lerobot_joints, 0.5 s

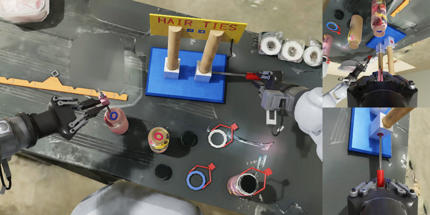R joints -17 51 -58 60 -4 3 -18, 555 -197 62, 46 38 -81, 83 14 54, 18. L joints 93 -87 -52 -120 -166 -13 -68, 326 152 287, 59 -61 -53, 71 70 -1, 11. Camera 165 -23 1134, 21 6 -98, 26 -97 0
{"right_j1.pos": -16.7, "right_j2.pos": 51.3, "right_j3.pos": -58.0, "right_j4.pos": 59.7, "right_j5.pos": -3.9, "right_j6.pos": 2.7, "right_j7.pos": -18.0, "right_grip.pos": 20, "left_j1.pos": 93.1, "left_j2.pos": -87.3, "left_j3.pos": -52.3, "left_j4.pos": -119.8, "left_j5.pos": -165.8, "left_j6.pos": -13.4, "left_j7.pos": -67.5, "left_grip.pos": 12}

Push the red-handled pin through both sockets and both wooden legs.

{"right_j1.pos": -16.8, "right_j2.pos": 52.1, "right_j3.pos": -58.1, "right_j4.pos": 60.8, "right_j5.pos": -4.0, "right_j6.pos": 1.0, "right_j7.pos": -18.0, "right_grip.pos": 0, "left_j1.pos": 93.1, "left_j2.pos": -87.3, "left_j3.pos": -52.3, "left_j4.pos": -119.8, "left_j5.pos": -165.8, "left_j6.pos": -13.4, "left_j7.pos": -67.5, "left_grip.pos": 0}
